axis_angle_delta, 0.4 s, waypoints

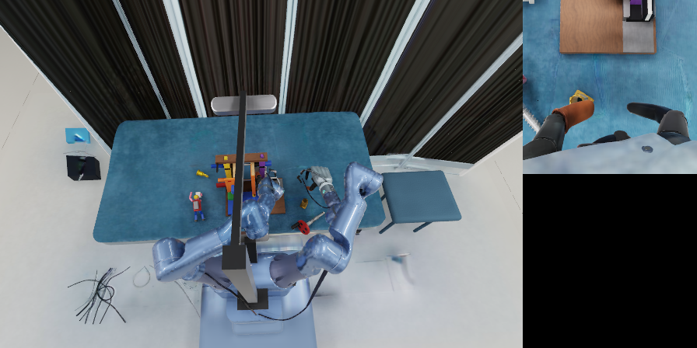R 395 -257 135, 3 47 -88, 100 0 3, 34, tips 2 100 114, -8 129 135, -13 79 74, -29 85 66, -47 88 59. L 440 -28 150, 90 44 0, 0 0 -100, 36, tips -1 99 116, 14 133 135, 23 76 91, 36 82 75, 55 87 71. Camera -157 -29 1265, 47 -2 -88, -5 -100 -1

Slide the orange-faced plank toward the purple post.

right position: 0.0 0.0 0.0; rotation: 0.26 -0.31 0.91 0.1; gripper: 3.9; thumb: 0.0 0.0 -0.1; index: 0.0 0.0 0.0; ring: 0.0 0.0 0.0; little: 0.0 0.0 0.0
left position: 0.1 0.1 0.1; rotation: -0.04 -0.27 0.96 0.4; gripper: 5.7; thumb: 0.1 -0.3 0.4; index: 0.0 0.7 0.1; ring: 0.0 0.0 0.0
